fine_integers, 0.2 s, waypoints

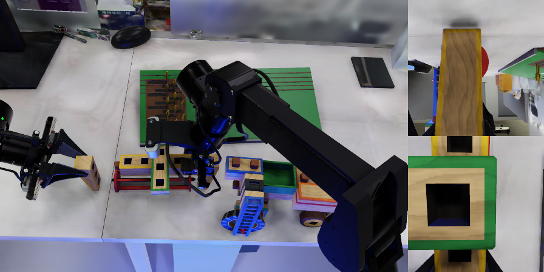R 345 32 92, -4 30 -95, 99 11 -1, 31. L 324 234 89, 9 -85 -51, 99 10 1, 31. Camera -10 8 700, 57 0 -82, 7 -100 5
34508,3246,9188,-19363,-21518,-2942,3127,32361,23425,8883,15047,16516,-8379,3099

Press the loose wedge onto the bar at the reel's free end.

34492,3260,9188,-19361,-21519,-2941,0,32460,23146,9365,14881,16388,-8478,0
